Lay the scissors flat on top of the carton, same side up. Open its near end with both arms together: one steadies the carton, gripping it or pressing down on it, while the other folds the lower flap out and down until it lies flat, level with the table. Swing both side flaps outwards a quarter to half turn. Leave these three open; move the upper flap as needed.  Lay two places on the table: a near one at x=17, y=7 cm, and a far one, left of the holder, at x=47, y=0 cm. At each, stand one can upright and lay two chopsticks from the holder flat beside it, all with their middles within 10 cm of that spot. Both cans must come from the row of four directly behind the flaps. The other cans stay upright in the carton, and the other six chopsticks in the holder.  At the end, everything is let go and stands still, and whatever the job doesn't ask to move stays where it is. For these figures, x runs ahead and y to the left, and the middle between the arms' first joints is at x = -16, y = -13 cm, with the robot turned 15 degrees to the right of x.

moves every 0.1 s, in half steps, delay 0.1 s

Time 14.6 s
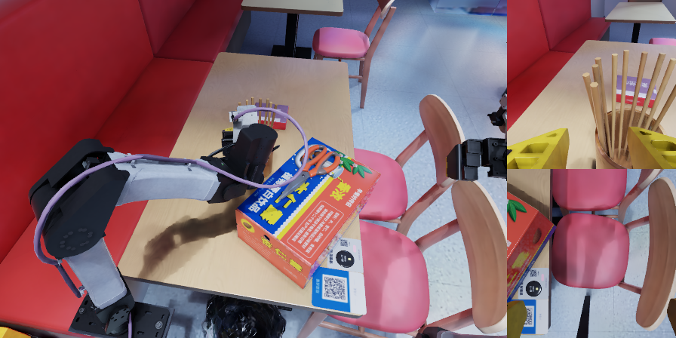C550 R604603330507588547599499486094 L494627386488518598599499513041

L498536524525494492500
L496524524527494490500
L496510522527494488500
L492498521521496488500
L491494517517498490500
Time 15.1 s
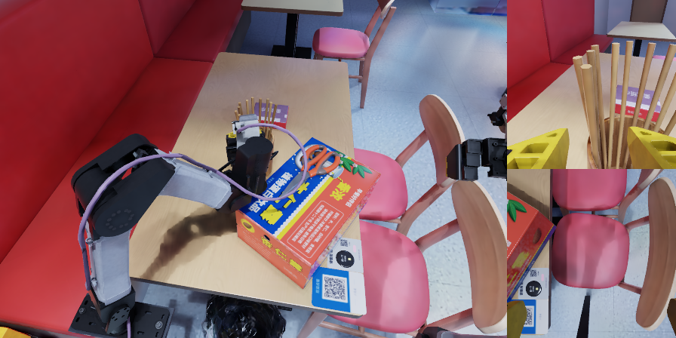C550 R604603330507588547599499486094 L494633392485506599599493516041

L491494517509500493500
L496498518506502495500
L500500520
L504500522
L507500513
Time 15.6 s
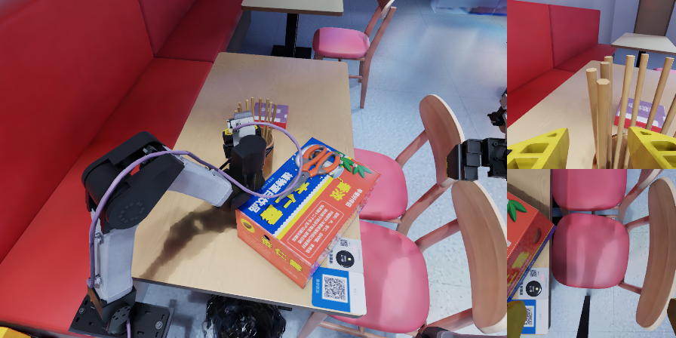C550 R604603330507588547599499486094 L492633396482503598598491518041

L508502505
L508502501
L508502499
L508502499
L508502499
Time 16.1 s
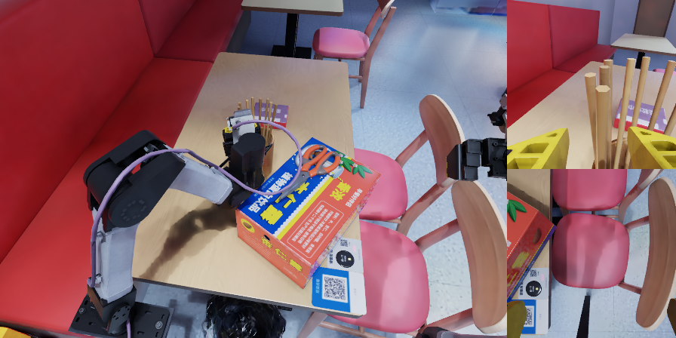C550 R604603330507588547599499486094 L492632396483503598598490517041

L506502499
L504504500
L502504500
L500504498
L500504498
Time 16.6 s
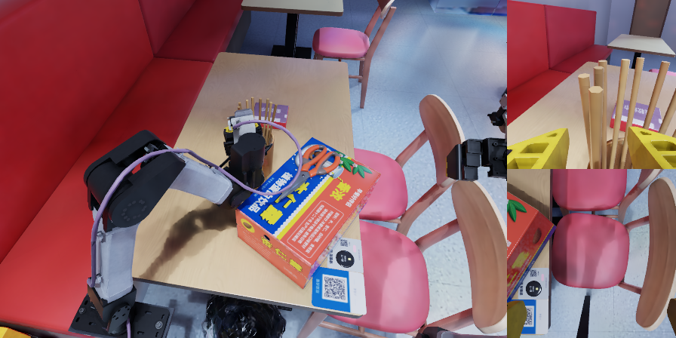C550 R604603330507588547599499486094 L493632396485503599598490515041

hold
hold
hold
L500504498
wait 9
L500500500500500500481
L500500500500500500481
